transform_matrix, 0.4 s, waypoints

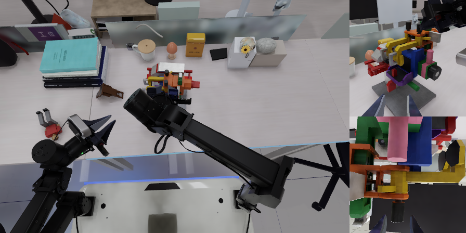R 355 -15 276, 86 -9 -51, 10 100 -1, 24. L 258 165 241, 68 -73 -2, -73 -68 0, 22. Camera 32 -29 793, 39 -3 -92, -4 -100 1
right matrix: -0.509 0.099 0.855 0.355 0.044 0.995 -0.089 -0.015 -0.860 -0.008 -0.511 0.276; gripper: 0.024
left matrix: 0.012 -0.733 0.680 0.258 -0.010 -0.680 -0.733 0.165 1.000 0.002 -0.016 0.241; gripper: 0.022

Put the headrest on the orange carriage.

right matrix: -0.519 0.173 0.837 0.331 0.248 0.968 -0.046 -0.031 -0.818 0.184 -0.545 0.293; gripper: 0.025
left matrix: 0.053 -0.560 0.827 0.315 -0.100 -0.827 -0.553 0.187 0.994 -0.053 -0.100 0.219
